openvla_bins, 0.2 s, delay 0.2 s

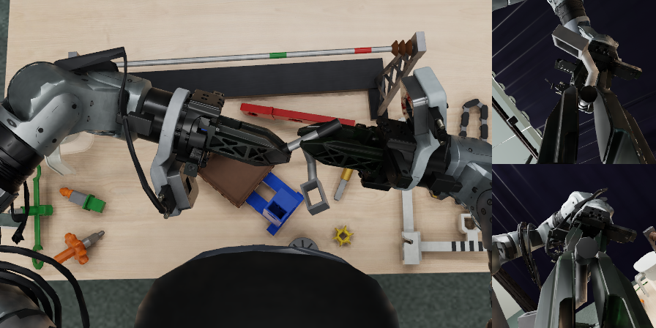R 59 -22 512, -95 -16 -26, -9 -64 76, 10. L 31 -12 517, 96 28 4, 8 -41 91, 11. Camera 821, 0 -18 -98

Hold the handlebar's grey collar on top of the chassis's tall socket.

127 128 128 128 129 128 89 128 127 128 128 128 128 0
